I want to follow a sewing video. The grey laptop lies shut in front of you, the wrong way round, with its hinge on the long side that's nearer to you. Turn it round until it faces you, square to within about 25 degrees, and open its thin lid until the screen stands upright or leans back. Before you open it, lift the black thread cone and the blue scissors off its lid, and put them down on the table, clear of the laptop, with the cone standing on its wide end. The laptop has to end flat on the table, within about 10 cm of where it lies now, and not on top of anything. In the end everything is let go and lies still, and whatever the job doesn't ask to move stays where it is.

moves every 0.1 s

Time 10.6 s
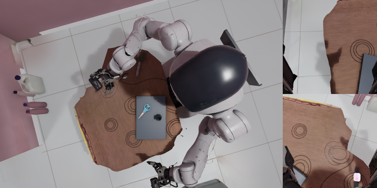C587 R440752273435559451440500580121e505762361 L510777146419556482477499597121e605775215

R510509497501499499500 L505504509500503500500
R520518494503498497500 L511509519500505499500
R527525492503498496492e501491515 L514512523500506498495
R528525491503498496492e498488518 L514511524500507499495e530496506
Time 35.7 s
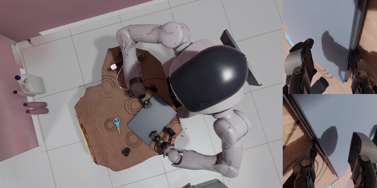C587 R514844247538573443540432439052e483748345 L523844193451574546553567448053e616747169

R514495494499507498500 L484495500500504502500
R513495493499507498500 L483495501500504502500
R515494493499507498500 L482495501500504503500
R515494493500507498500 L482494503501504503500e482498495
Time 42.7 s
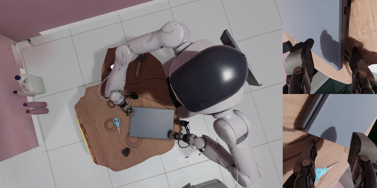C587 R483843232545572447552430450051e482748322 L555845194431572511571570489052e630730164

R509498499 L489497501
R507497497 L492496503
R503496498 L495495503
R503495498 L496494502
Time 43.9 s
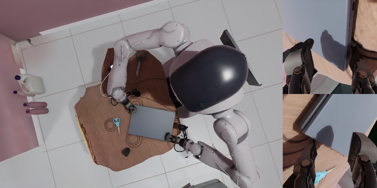C587 R488842238546572449553431450051e480746328 L550844189435573522570568479052e628729163

R517499510501496498500 L482495488499507502500
R518499510501496498500 L481495489499506503500
R518499509501496498500 L481495491500506503500
R518499509501497497500 L481495493500507503500
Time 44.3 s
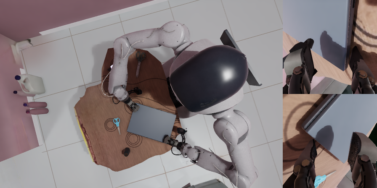C587 R491842242548573451554432451051e479745331 L546845185438573527568568472053e625729162

R519499508501497497500 L479494492499507503500
R519499508501496497500 L479494493500506503500
R519499507500500498500 L480494495501506502500
R519499507500505498500 L480494495501506503500
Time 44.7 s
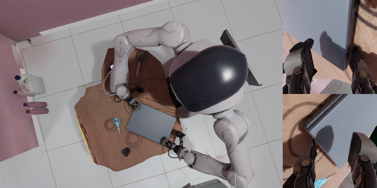C587 R495842245548573451553432449052e479745335 L542845182441574532565568466053e623731162

R520498506499506498500 L479493495500506503500
R521498506499506497500 L480494496500507503500
R521498505499507497500 L480494498501507502500
R521498504499507497500 L480495498501506502500
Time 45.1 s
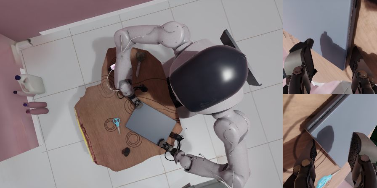C587 R498842247541573445547432444052e480745342 L538845178444574537562568460053e619733161

R523498504500506497500 L479494498501506503500
R524497504500506497500 L480494499501507503500
R525497504499506497500 L480494500501507503500
R524497503499507497500 L479494501501506503500
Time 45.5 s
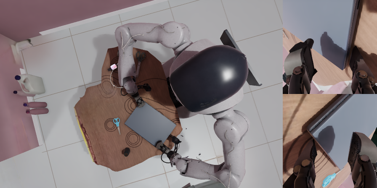C587 R501842249535574442541432439051e481745346 L533845176446573542558568455053e615735161

R500500500500500500500 L500500500500500500500
R500500500500500500500 L500500500500500500500
R495500496500503502500 L501500503
R502498498 L498500500
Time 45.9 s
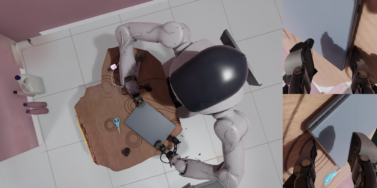C587 R501842249533574441540433438051e482745347 L532845176447573542558568455052e614736161

hold
R499499499
R499499499
R501499497499495499500 L499499500500498501500
R503499496499489497500 L499498501500495501500
R502500495499487497500 L499497502501494501500
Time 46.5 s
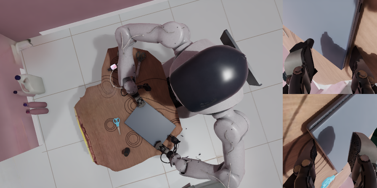C587 R502842249541572444543431442051e481745345 L532845176444573540559568457052e615735161

R503499493499487498500 L499497503501494501500
R503497494499492499500 L499496503501497501500
R503494495499497500500 L499495503
R505493496 L497495503501502501500
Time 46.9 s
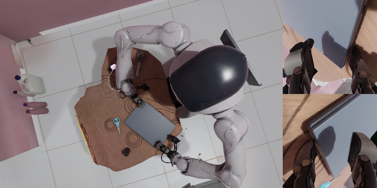C587 R502843249546572448547431445051e480745342 L532844176443573538560569460052e616735161

R507493497499500499500 L495496502500504501500
R510494498499502499500 L491497500500508501500
R513495498498503499500 L488497499501510501500
R517495499498502499500 L485497498500509501500
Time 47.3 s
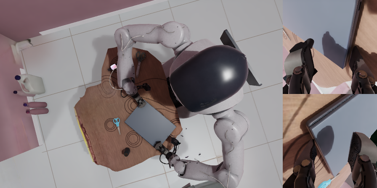C587 R504842249543573446546431444052e481745344 L531844175449573545556568453052e612736161

R519496500499502498500 L484497499500509502500
R520496500499502498500 L484496501501510502500
R519496499499502498500 L485496502501510502500
R520496499499506498500 L484496501501506502500
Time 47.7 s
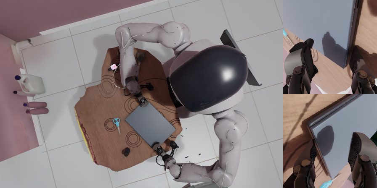C587 R508842250539573444543432441052e482745347 L527844173455573551549568446053e606739162

R518495498498510498500 L485497502501503502500
R518495498498510498500 L485497503501502502500
R518495498498510498500 L485497503
R518494497498511498500 L484497503501502502500
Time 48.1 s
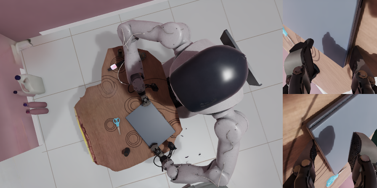C587 R511842251528573438532432434052e485747352 L524844172456573552548568444053e602740162

R519494497499511497500 L484497503501503502500
R518494496498510498500 L484497504
R517494496498510498500 L485497504
R515494496498509498500 L487497505501502501500
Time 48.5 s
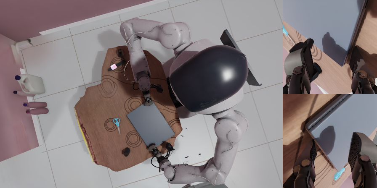C587 R515842251518573434521432430052e488750356 L520844171457573552547568443053e598741163

R514494495498506498500 L488497505
R511496498498502498500 L492498502
R508497501 L496499499
R504498504 L498499497
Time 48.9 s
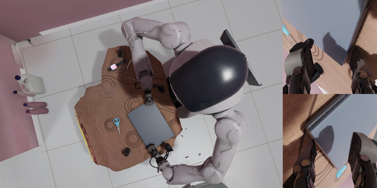C587 R517841252516572432517430430052e490750357 L518844171457573554545569443053e595742164

R502499505 L500499495
R500500506 L501499494
R499500506 L503500493
R498500506 L503500493
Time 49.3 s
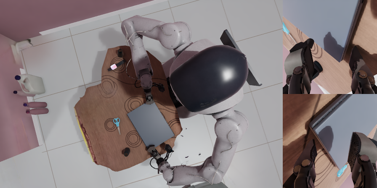C587 R517841254517571432517430431051e490749359 L519843169457572554545569443052e595742164

R498500506 L503500493
R498500504 L501500496
hold
hold
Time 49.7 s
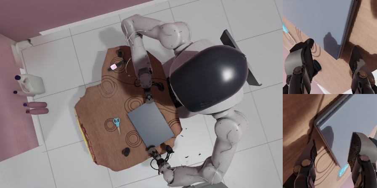C587 R516841255517571432517430431051e490749360 L519843168457572554545569443052e596742164

hold
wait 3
R502494496503497501513 L510494509498501498511
R503490493506495502513 L520488519495502496511
R502489490503496502509 L518491518497503497507
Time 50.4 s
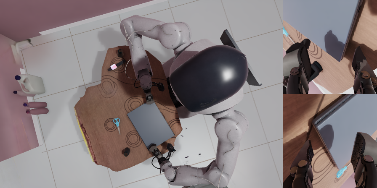C587 R517840255518575437521434428063e488748358 L523840171459576551547565440062e602737161

R502490489503496502515 L518493520497503498515
R503492490506494503514 L523494522494503496514
R505491486506493503522 L528494529494505495522
R505492485506493503515 L527495530495504496515
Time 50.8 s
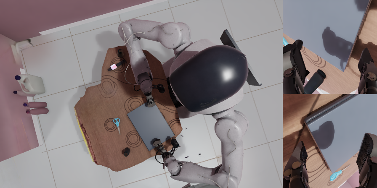C587 R518838252520582446530442424085e485748352 L531838180465582546548557433084e610731159

R505497487506493503516 L528499529495504496519
R505501489506492503508 L530503528494504495512
R505506493507492503508 L531506526494504495507
R504508494507493503500 L532507524495504495500
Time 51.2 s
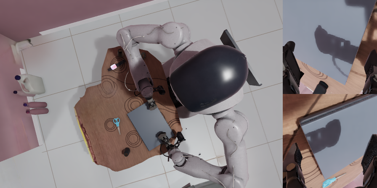C587 R520839249522588457540452422099e483748343 L543840189473588539548548426099e615728158

R503511495506493503500 L532511522495503495500
R503513496506493503500 L531514521494503496500
R502508498504496502500 L522509515497503497500
R504502493 L508503513
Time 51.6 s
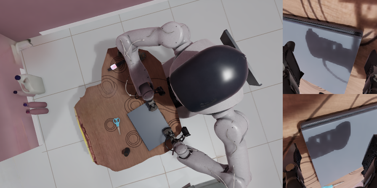C587 R521843248522591464547458422100e482749336 L552844195479592534548540422099e617728159

R506501490e499500485 L497500511
R507500488e499500484 L494500514e490501498
R505499489 L494500512e490500497
R504500491 L495499509
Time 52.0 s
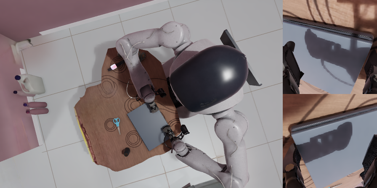C587 R522843245521591466547460422102e482749332 L550844199479592534548540422099e615728158

R506499489 L495498509
R505494490498500498500 L496495509503500500500
R505490491497500495500e495493497 L496491508506500500500
R504484492496500491500e492488501 L496485507509501500500
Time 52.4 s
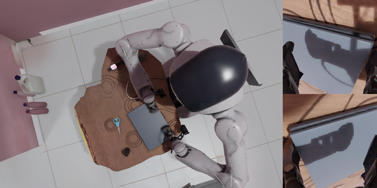C587 R522842245524591466545458421104e481748331 L550843199481591537549541424101e614728158

R503480492495499490500 L496482506511501499500
R501476492496500488507 L494479505512500497500e495491496
R500474491497501487500 L493476504512500496500e494491496
R499475490500501489500 L493477503510501495500
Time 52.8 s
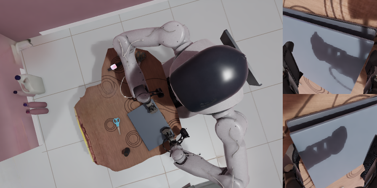C587 R522835244538586465538451421104e478743334 L550836198486586549553549430101e613725157

R499477490502500491500 L492480503507500494500
R500484491500499494500 L493488504504500497500
R502491491 L494494505
R502494492 L495497506
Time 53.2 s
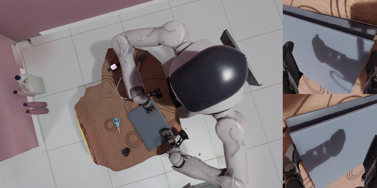C587 R521832244543584467535451420104e477741333 L549832198490585553556548433101e612724156

R502494492 L495497506
R502494492 L495497506
R502494492 L495497506
R502494492 L495497506
R502494492 L495497506
R502494492 L495497506
R502494492 L495497506
R502494492 L495497506
R502494492 L495497506
R502494492 L495497506
R498495499497500500500 L500498499502501502500
R494496506496501500500 L504499492503500503500
R494499511491501498490 L508500489505499507492
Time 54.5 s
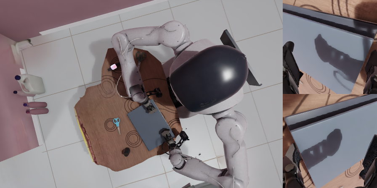C587 R520830245544581462534446423101e477741337 L549831197487582556553554434100e613724157

R494503515487502497493 L513503488508498509493
R496507518487502496488 L514507489509498510488
R497509516488502496491 L512509489509498510491
R497510512488503497486 L510510492509498509486
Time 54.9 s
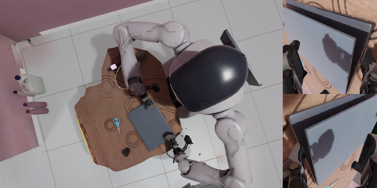C587 R518831249547569445530429436086e480741347 L552832193472570566543570444085e616725158

R498511511487503497491 L509510494509498509490
R500510508487502496487 L507508499509498510486
R501509505488502496491 L506508501509498509491
R504505499487502497494 L502504506509498509495
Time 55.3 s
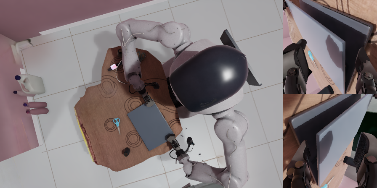C587 R518833250548554431525416452072e483745352 L553834192460555574532584455071e615731159

R506502496487503497500 L500502509509498510500
R507500493487503496500 L499500510510498510500
R508500492486502496500 L500501510510499510500
R504497495493501498500 L500497506505499505500e505512508
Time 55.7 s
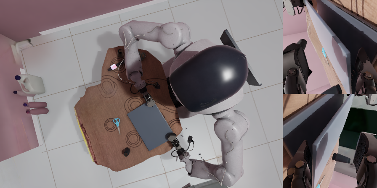C587 R520832248549538421520407468071e486749352 L552833195452538579520592468071e613737162

R502494498 L501494502e513499502
R498484497500502500500 L499484499499499500500
R495480496 L499481500
R493472494499502501500 L496475499499499500500
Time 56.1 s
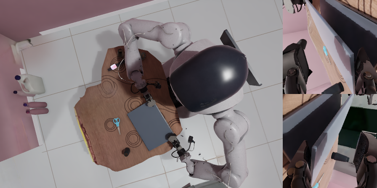C587 R520828248547539421520408466071e486747354 L551828195451540577522592467071e618733161

R492469492500502501500 L493472498
R489466491500503500500 L491469496499499501500
R488465490499503501500 L489468495499498500500
R486465489499502501500 L486468493e513482498
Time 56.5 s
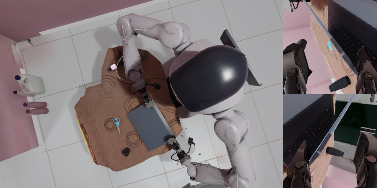C587 R517816246544541420519409464071e484741358 L548816193449541576524591466071e622725159

R484466487500502501500 L484469492499498501500e511485499
R482469487500502501500 L483470492499497501500
R482470486499503501500 L482471491
R480471485499503501500 L480473490499499500500
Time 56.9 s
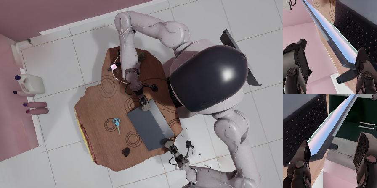C587 R510806242541542420519409462071e482736360 L541806189447543573526590466071e625720159

R478472484500502501500 L478475488499498500500
R476474484500502501500 L476476487499498501500
R475476483500502502500 L475477487498498501500
R474479482500502502500 L474479486498498500500
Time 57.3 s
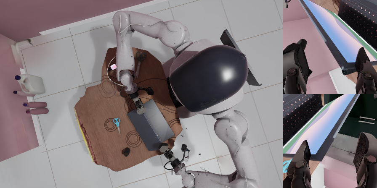C587 R501797236539544419518410460071e480733358 L533798184446545571529589465071e624718158

R473480481500503501500e496499492 L473480485
R472483480500503501500e496501490 L472484485499498501500
R472485480 L471486484499497501500
R472488481500502501500 L471489484499498500500
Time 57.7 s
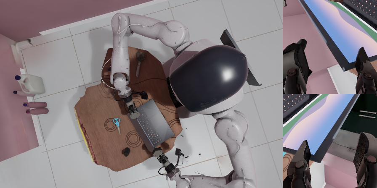C587 R491792230536546419518411458071e478733354 L522792178444546569530589465071e620720157

R470489480500503501500 L470490483498498500500
R470492480501503501500 L469493482
R472495481501503501500 L472495484499498501500
R482496486 L481497489
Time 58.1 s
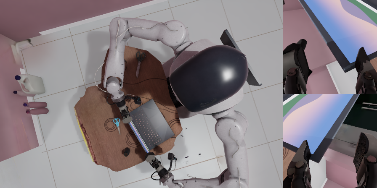C587 R480790223533547418517412456071e476732348 L511790171442547567532588465071e612724156

R486498489 L485498491499499500500
R486499490500501501500 L485500491
R486498490 L485500491499499500500e490510502
R489498491 L488500493e493508502
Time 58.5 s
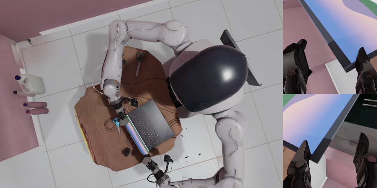C587 R475790220532548418518412455071e475732344 L506790168442549566533587464071e608726157

R491499493500501500500 L491500494499499500500
R493499494 L493501495
R494499494 L494500496
R495499494 L494501496500499500500
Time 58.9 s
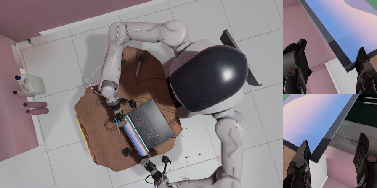C587 R472790218531548418517412455071e474733342 L503791167442549565533587464071e605728157

R495499495 L494501496
R494499495500501500500 L494501496
R496499496 L495501497
R498498497 L497500498
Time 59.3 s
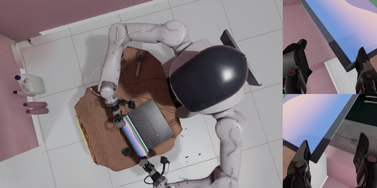C587 R471790217531549418517413455071e474733340 L502791166442549565534587464070e603728157

R499499498
R499499498
R500498498
R500498498
hold
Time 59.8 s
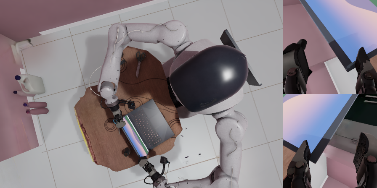C587 R471790217530548418517413455071e474733341 L501791165442549565533587464070e604728157

R506496509 L512496501
R512493520 L525493502
R512492531500500500510 L535493499500500500509
R510492536501500500510 L537493497500500499509
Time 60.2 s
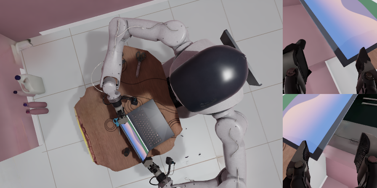C587 R475787225531548418517412455077e475731349 L511788165441549564533587464075e612724156

R507495531501501500507 L530494496500500499506
R505496528500501500507 L527495496500500500508
R505496527500500500506 L526496496500500500507
R504498525 L525497495
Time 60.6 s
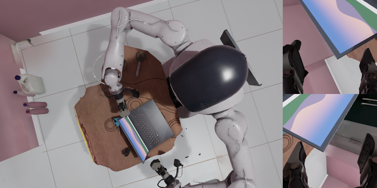C587 R477784235530548418517412455085e478728359 L521785162440549563533587463085e620718157

R504499521 L520497498
R502500513 L513499500
R502500511501500500505 L511499500501501499505
R503500511501500500505 L511499500501501499505
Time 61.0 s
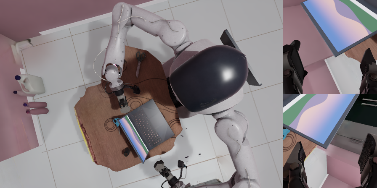C587 R478783240530548418517412455089e480726364 L526784161441549564533587463088e623716157

R503500511 L511499499
R502500509 L510500500
R502500508 L509500501
R502500508 L509500501
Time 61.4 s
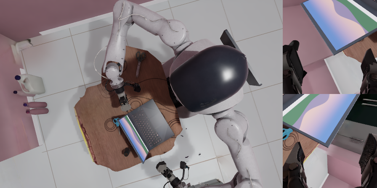C587 R479783243530548418517413455090e482725367 L529784160441549564533587463089e624714157

R502500508 L509500501
R501500508 L508500501
R501500505 L506501502
R501501503 L504501502
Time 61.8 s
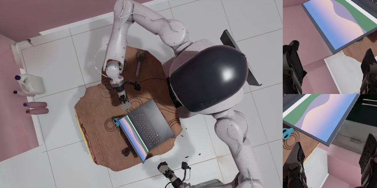C587 R479782245530548418517413455090e482724368 L530783159441549564533587463089e625713158

R501501501 L502501503
R501501501 L502501503
L502501502
L502501502
L502501502
L501500501
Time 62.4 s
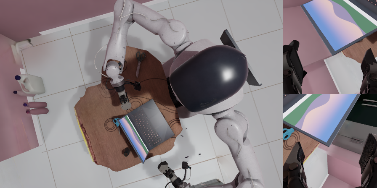C587 R479783245530549418517413455090e482724368 L531784160441549564533587463089e625713158

hold
hold
hold
hold
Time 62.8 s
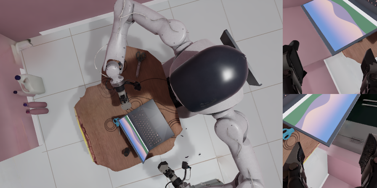C587 R479783245530549418517413454090e482724368 L531784160441549564533587464089e625713158

hold
hold
hold
hold
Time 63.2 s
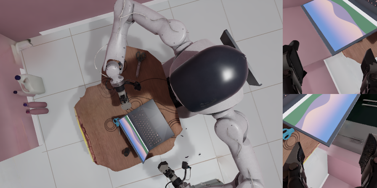C587 R479783245530549418517413454090e482724368 L531784160441549564533587464089e625713158

hold
hold
hold
hold
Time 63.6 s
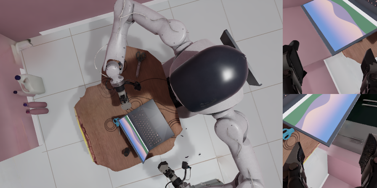C587 R479783245530549418517413454090e482724368 L531784160441549564533587464089e625713158

done
